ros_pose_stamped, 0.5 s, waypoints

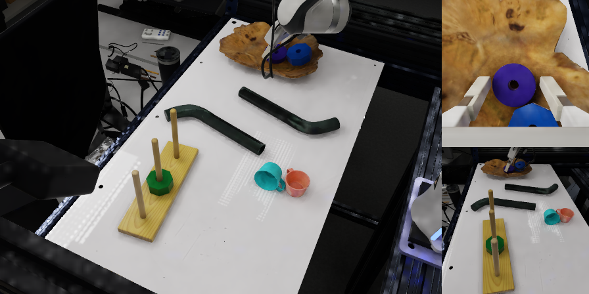R 558 -387 45, 36 -12 -93, -30 -95 0, 78. Camera 229 709 870, 28 -60 -75, -90 -43 0
pose: {position: {x: 0.5584, y: -0.3870, z: 0.0455}, orientation: {x: 0.970, y: -0.149, z: 0.188, w: 0.031}}
gripper: {position: 0.0778}

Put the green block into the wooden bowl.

pose: {position: {x: 0.5595, y: -0.3871, z: 0.0632}, orientation: {x: 0.970, y: -0.150, z: 0.187, w: 0.030}}
gripper: {position: 0.0798}
